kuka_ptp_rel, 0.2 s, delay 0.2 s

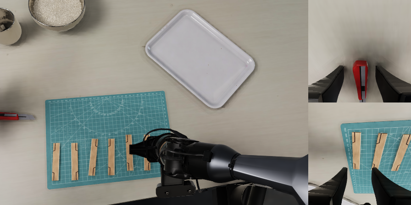R joints 68 83 -31 -19 40 -98, 150 -135 61, 24 -4 -97, 14 99 -1, 37. L joints -1 105 -57 -21 53 -60, 297 271 16, -6 -21 -98, 98 -21 -2, 48. Camera -2 -1 850, 31 -15 -94, -16 -98 10

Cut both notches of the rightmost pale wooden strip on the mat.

R: GRIP(36.5)
L: PTP_REL {A1 0.10, A2 -0.31, A3 0.26, A4 -0.01, A5 0.12, A6 -0.04}
L: GRIP(0.0)
